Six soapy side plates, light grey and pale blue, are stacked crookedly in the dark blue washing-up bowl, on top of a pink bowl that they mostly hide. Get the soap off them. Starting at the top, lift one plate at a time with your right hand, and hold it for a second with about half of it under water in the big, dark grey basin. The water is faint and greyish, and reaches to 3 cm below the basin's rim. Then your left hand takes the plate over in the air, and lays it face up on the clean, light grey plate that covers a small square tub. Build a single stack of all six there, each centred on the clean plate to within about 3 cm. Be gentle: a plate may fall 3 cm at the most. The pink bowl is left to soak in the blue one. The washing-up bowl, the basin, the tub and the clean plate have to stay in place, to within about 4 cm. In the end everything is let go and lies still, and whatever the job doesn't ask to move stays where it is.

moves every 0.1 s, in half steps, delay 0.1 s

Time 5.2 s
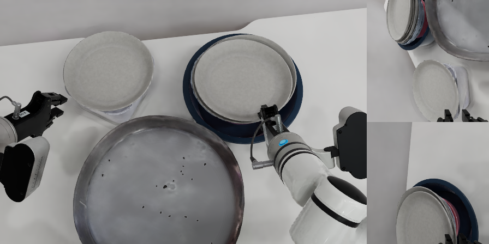C571 R537697314495580560522559423015e587650247 L446695321538571560462570440021e410596236

R495512509e512484520
R497510510
R495512509
R493510507
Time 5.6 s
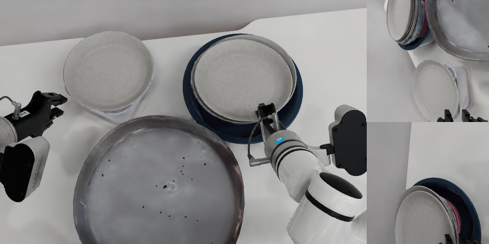C571 R536699316495580560522560423015e588648249 L446695321538571560462570440021e410596236

R496504503
R496500501e505492509
Re507492509
hold
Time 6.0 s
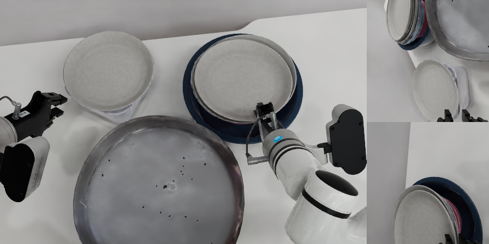C571 R536700316495580560521560423015e588647250 L446695321538571560462570440021e410596236

hold
hold
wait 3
R500500498502500500484
R500502498502500500484
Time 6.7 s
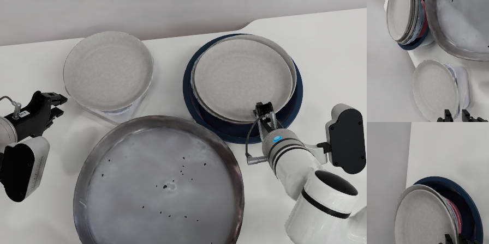C571 R535700316494580560522560423011e589647250 L446695321538571559462570440021e410596236

R500500498500500500493
R500498498
R500452498e500478528
R500408498e492464547
